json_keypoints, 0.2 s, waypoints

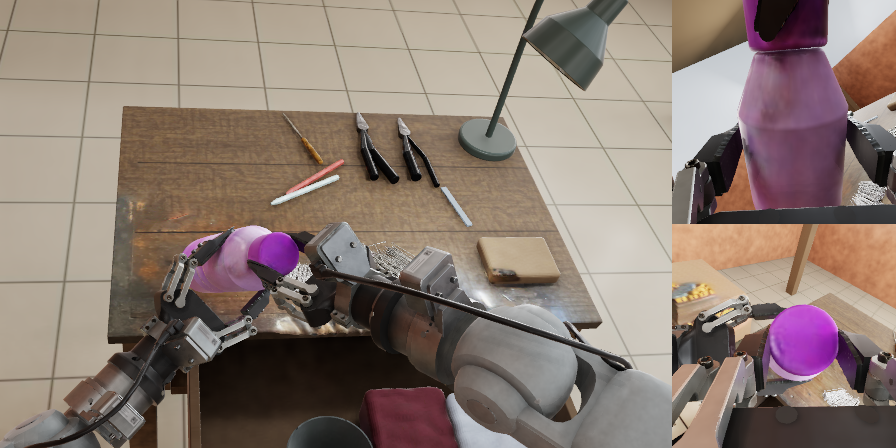R 556 86 222, 54 76 -36, 84 -49 24, 46. L 594 113 170, 86 -42 28, -18 -78 -60, 70. Camera -3 1 817, 72 3 -69, 18 -97 15
{"right": {"points": [491.0, -4.5, 265.7, 528.6, 102.4, 214.3, 584.1, 70.3, 230.4]}, "left": {"points": [491.1, 163.1, 135.6, 586.2, 77.5, 142.8, 602.6, 147.5, 196.8]}}

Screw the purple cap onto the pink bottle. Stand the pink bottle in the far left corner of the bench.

{"right": {"points": [481.5, -0.6, 263.7, 546.4, 91.3, 220.8, 562.2, 79.2, 223.5]}, "left": {"points": [491.3, 163.5, 135.3, 590.3, 94.0, 154.7, 599.1, 132.1, 184.1]}}
